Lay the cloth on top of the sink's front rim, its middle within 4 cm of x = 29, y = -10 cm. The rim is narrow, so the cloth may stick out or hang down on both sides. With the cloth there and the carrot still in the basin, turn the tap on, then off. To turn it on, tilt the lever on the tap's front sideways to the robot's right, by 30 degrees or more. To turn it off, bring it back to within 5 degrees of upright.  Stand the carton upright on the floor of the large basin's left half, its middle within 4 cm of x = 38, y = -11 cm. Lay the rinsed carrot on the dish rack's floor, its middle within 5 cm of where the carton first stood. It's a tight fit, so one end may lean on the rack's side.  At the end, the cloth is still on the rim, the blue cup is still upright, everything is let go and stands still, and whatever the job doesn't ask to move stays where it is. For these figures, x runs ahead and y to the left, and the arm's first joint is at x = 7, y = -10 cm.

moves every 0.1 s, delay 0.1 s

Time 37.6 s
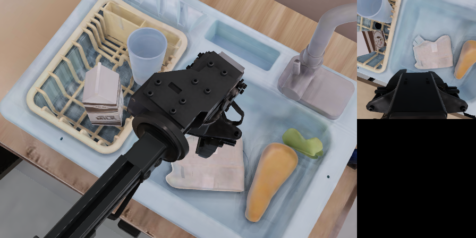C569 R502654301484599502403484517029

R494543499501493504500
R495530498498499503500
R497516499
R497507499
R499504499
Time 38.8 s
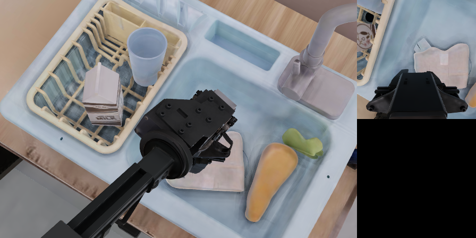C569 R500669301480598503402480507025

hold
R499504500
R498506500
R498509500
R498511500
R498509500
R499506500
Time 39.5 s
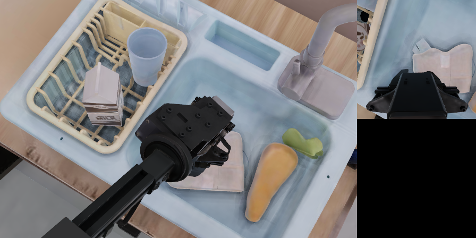C569 R499673301480598503402480508025

R499504500500500501476
R499502500500500501476
R499502499499500501490
R500501499500500500493
R500500500500500500493
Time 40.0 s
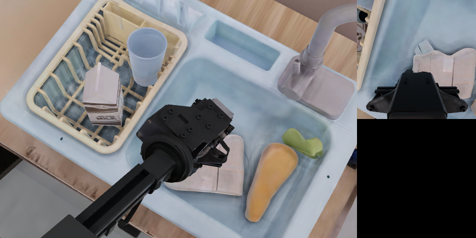C569 R499674301479598503403479508009

R500500500500500500493
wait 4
R501489500500495499493
R501478499499491498493
R502465499500486497493
R504456500502482495493
R501461495502476493493
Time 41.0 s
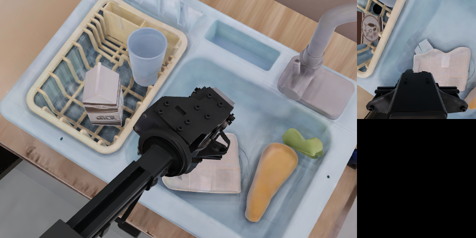C569 R499667300479598499402479494009

R499470490502470492493
R497480487503469493493
R496486485504469493493
R495491482503469494493
R494494481503470494493
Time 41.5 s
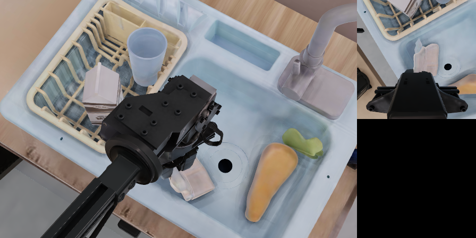C569 R499656295492600496419491442009

R491498477504473495493
R489502474505476495493
R489506475503487496493
R489509477502497498493
R492507483
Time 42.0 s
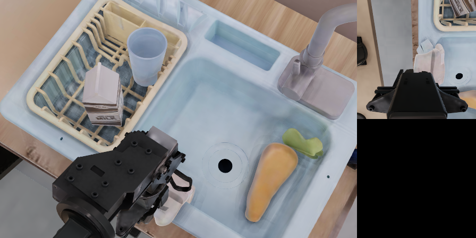C569 R493658283498600499448498415009

R496504488
R499501494
R500499498
R501498500
hold
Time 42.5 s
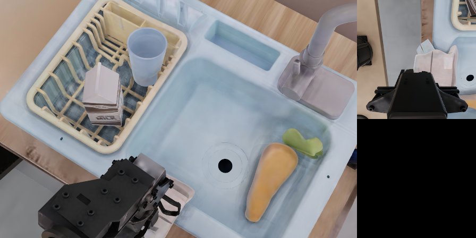C569 R491660279498600499448498414009

hold
R501499500
hold
hold
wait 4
R501500500500500499520
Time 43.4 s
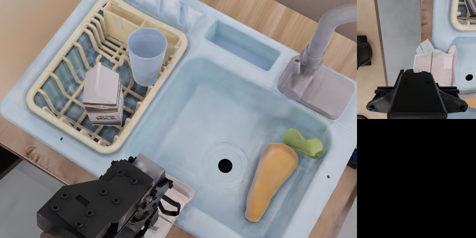C569 R491660280499600500448499414009

R501500499499500499520
R499500500499500500514
hold
hold
hold
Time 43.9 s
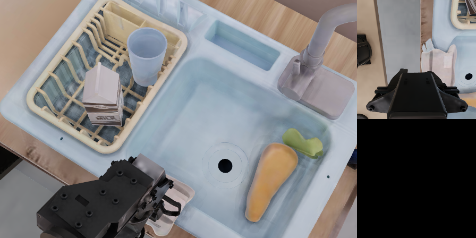C569 R491660279500600499448499414027

hold
R501488501
R502475502500501501500
R517472515504515504500
R531476527508528507500
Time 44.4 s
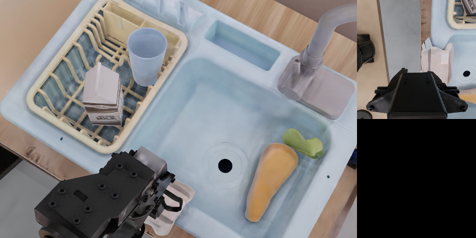C569 R492654280499600500445500416027

R538486530509534509500
R540493530509535509500
R541494531510535507500
R541494532511536506500
R542494532513535504500
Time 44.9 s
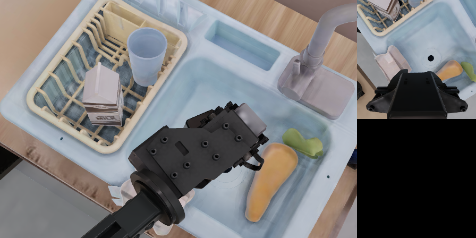C569 R510647295493598520407501463027

R542494532513534502500
R540496534511532501500
R538497537510529499500
R528503538507516499500
R518509536503504500500
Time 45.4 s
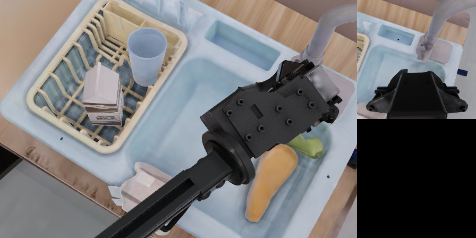C569 R529643312510591540402501522027

R515508522
R517506507
R517502497
R517500493
R513500492
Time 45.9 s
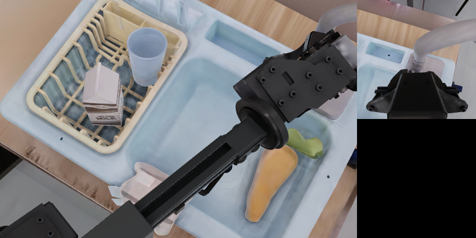C569 R537645319512590542403502523027

R510501494
R506501497
R502500500
hold
hold
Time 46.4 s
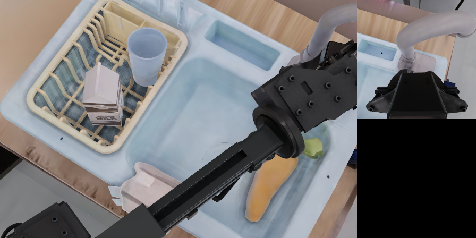C569 R540646316512590541403502524027

hold
R497500503
R493500505
R488500508
R484500510
R481501512
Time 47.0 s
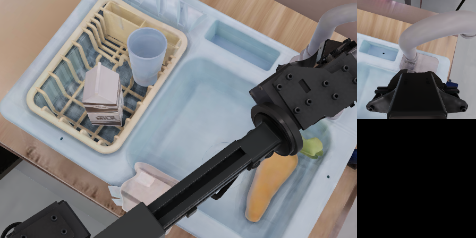C569 R538646318510591541403500524027

R482498513
R486499509
R489501507
R494501504
R497499502
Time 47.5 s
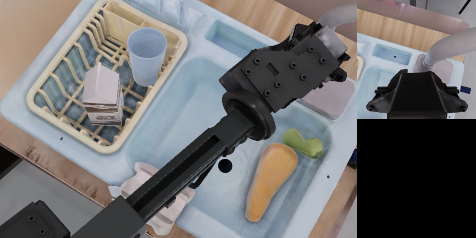C569 R532646322510590542403499524027

R498499501
R498500501
R498500501
R498500501
R498500501
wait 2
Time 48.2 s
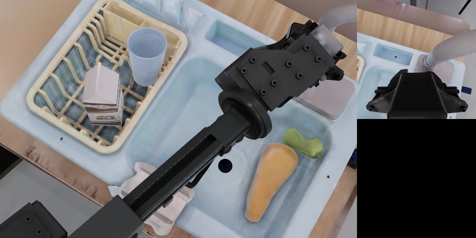C569 R532646322510590542403500524027

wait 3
R504498495
R508496490
R497489479498500500500
R484482469497499501500
R460485481492496502500
R444492498488494502500
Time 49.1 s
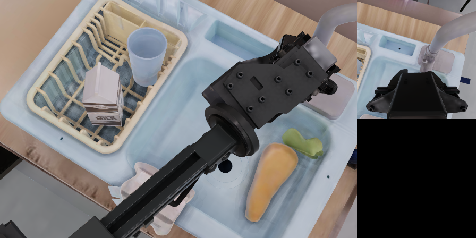C569 R527642315509592538403500523027

R433498508486491503500
R430498511485490503500
R432498509485491503500
R432499508486490503500
R438504507487491502500
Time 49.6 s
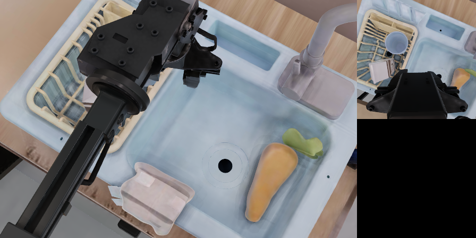C569 R499641317502598517401500515027

R445509506488492501500
R467513504492494501500
R487515502496496500500
R498511499
R501504499
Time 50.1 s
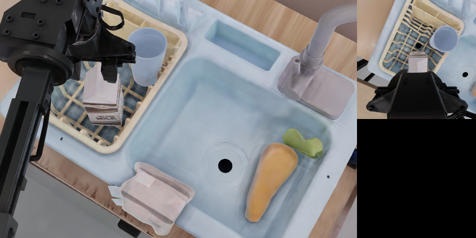C569 R477644319499600502400499503027

R502501500
hold
R502501500
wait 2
R501504500
R501507501
R501509501
R501511500
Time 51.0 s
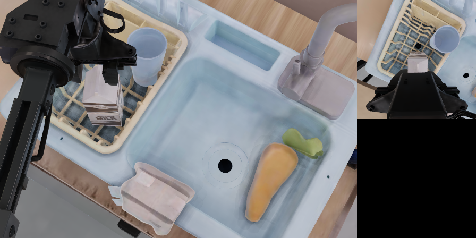C569 R477646319499600502400499504027

R501509500
R501506500
R501503500500501501473
R501502499500501500473
R501501499500500500488
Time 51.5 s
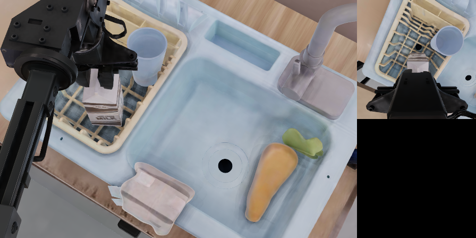C569 R477649319499600502400499504009

hold
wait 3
R500491500
R500481500
R500473500
R500466501
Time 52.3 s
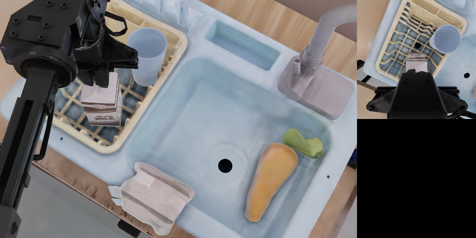C569 R478646319499600500400499504003

R500478501
R500491501
R499496500
R500496499
R500496499
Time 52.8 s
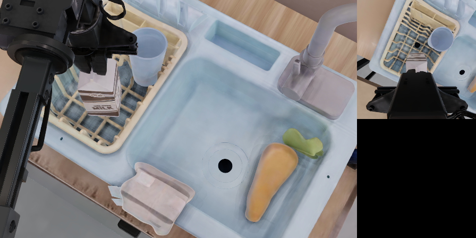C569 R478640319499600501400499504003

R500497500
hold
hold
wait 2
R500486500
R500472500
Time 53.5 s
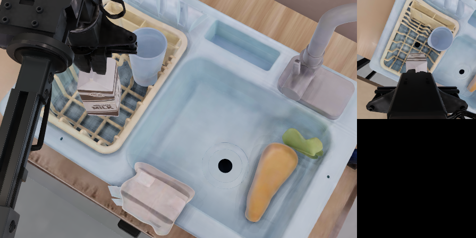C569 R478639319499600500400499504003

R515470494501510500499
R531472488501519500499
R546485482500527500499
R552496478501531500499
R544516482500525500499
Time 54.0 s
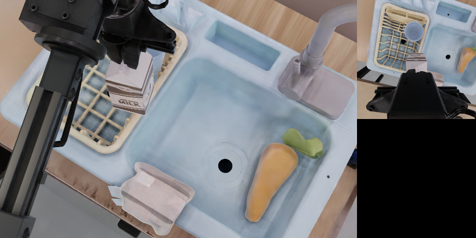C569 R490627314499600501405499531003

R534530487500519500499
R519542495500510500499
R508547500499503500499
R502542502
R501534502
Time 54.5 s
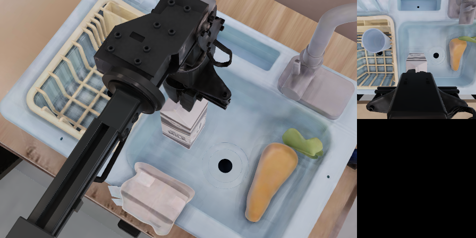C569 R502643310500600502414499551003

R500523501
R500514500
R500506500
R500504500
R500503501
